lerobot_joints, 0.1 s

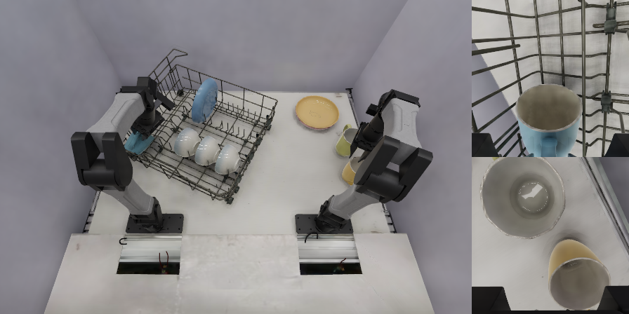R joints -28 88 75 -74 1 4, 204 -414 145, 3 -4 -100, -53 -85 2, 29. L joints 0 92 74 -58 -19 33, 300 380 142, 23 33 -92, -46 -79 -40, 36. Camera -191 10 855, 49 0 -87, 0 -100 0
{"right_j1.pos": -27.8, "right_j2.pos": 88.2, "right_j3.pos": 74.6, "right_j4.pos": -73.6, "right_j5.pos": 1.3, "right_j6.pos": 3.7, "right_grip.pos": 39, "left_j1.pos": -0.5, "left_j2.pos": 92.0, "left_j3.pos": 73.7, "left_j4.pos": -57.6, "left_j5.pos": -19.1, "left_j6.pos": 32.8, "left_grip.pos": 48}

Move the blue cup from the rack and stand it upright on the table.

{"right_j1.pos": -27.8, "right_j2.pos": 87.5, "right_j3.pos": 77.3, "right_j4.pos": -76.1, "right_j5.pos": 1.0, "right_j6.pos": 3.2, "right_grip.pos": 39, "left_j1.pos": -0.4, "left_j2.pos": 90.9, "left_j3.pos": 74.0, "left_j4.pos": -57.7, "left_j5.pos": -18.2, "left_j6.pos": 33.2, "left_grip.pos": 48}
